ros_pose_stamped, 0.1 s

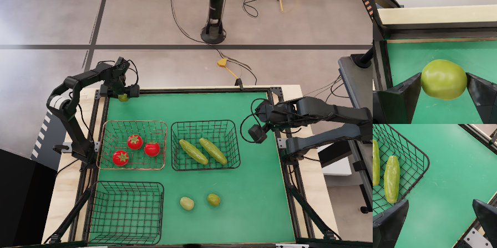R 69 -273 223, 35 30 -89, 66 -75 1, 79. L 315 332 45, 11 1 -99, -2 -100 -1, 53. Camera -309 12 1033, 43 0 -90, -2 -100 -1
right_pose: {position: {x: 0.0687, y: -0.2730, z: 0.2230}, orientation: {x: -0.908, y: -0.347, z: -0.223, w: 0.079}}
right_gripper: {position: 0.0788}
left_pose: {position: {x: 0.3147, y: 0.3320, z: 0.0452}, orientation: {x: -0.999, y: 0.012, z: -0.053, w: 0.004}}
left_gripper: {position: 0.0526}

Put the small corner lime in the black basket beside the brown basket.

right_pose: {position: {x: 0.0685, y: -0.2729, z: 0.2229}, orientation: {x: -0.908, y: -0.347, z: -0.223, w: 0.079}}
right_gripper: {position: 0.0798}
left_pose: {position: {x: 0.2954, y: 0.3296, z: 0.0772}, orientation: {x: -0.998, y: 0.024, z: -0.053, w: 0.004}}
left_gripper: {position: 0.0233}
